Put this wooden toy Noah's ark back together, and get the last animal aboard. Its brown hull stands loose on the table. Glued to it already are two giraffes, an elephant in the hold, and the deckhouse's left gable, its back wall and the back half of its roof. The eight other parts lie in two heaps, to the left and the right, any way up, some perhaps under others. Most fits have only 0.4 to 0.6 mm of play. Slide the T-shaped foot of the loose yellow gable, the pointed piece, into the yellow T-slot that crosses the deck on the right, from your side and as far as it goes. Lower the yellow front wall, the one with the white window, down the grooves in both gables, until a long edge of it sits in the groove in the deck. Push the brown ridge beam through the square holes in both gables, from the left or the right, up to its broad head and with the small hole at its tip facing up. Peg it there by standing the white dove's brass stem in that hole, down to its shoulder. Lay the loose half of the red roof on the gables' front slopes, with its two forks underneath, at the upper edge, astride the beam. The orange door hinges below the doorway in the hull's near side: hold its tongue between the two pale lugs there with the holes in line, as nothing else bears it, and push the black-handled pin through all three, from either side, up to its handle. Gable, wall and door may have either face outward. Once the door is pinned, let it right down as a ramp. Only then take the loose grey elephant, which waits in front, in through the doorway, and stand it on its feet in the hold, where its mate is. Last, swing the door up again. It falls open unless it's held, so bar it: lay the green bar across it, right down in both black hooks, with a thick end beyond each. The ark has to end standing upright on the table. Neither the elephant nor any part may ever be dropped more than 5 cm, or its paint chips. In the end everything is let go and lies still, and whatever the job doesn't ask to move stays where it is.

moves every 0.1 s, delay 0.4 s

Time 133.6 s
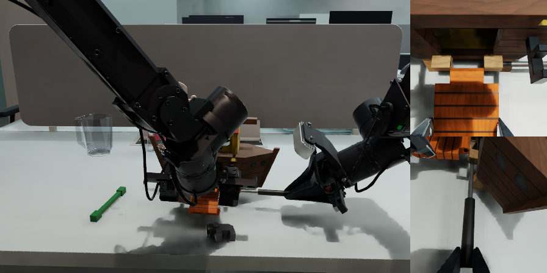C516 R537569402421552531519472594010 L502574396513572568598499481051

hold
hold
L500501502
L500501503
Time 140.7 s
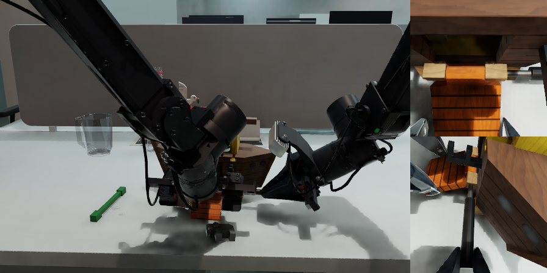C516 R527569404420552531519474595010 L502578399513572568598500481059

R493498501
R492498501
R490498502
R492498502
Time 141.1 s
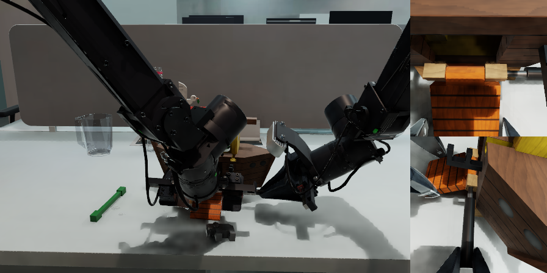C516 R526569404421552531520474594010 L502578399513572568598500481059

R493498502
R492498502
R493498502
R494498502
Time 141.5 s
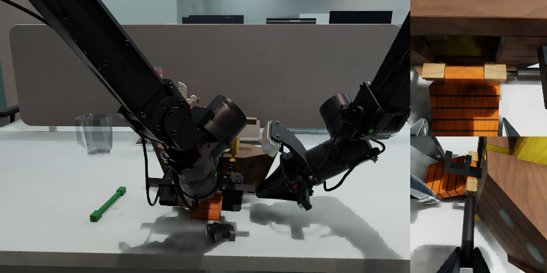C516 R524569404421553531520474594010 L502577399513572568598500481059

R495498502
R496498502
R497498502
R497498501
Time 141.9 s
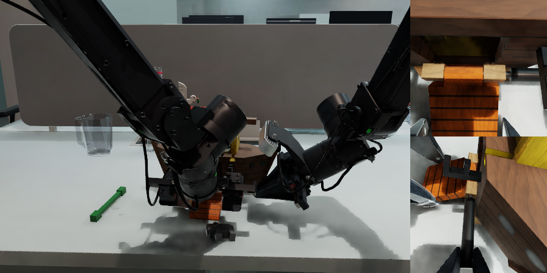C516 R523569404421553531521475595010 L502577399513572568598500481059

R498498501
R499498501
R499498501
R499498501
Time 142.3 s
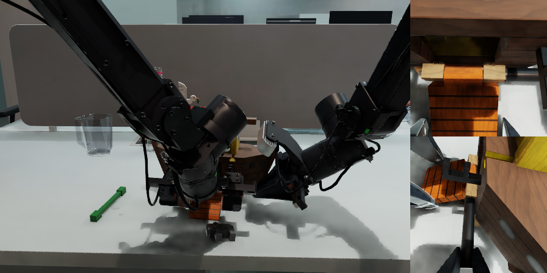C516 R522569404421553531520474595010 L503577399513572568598500481059

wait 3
R500499501501499500514 L500500500500500500507
R500500500501499500511 L500500500499500500507
R501500500500500500508 L499497496
R508507497496503498500 L498495492
R511507496496503498500 L498490487499499499500
R514505495496503498500 L497486486498497497500
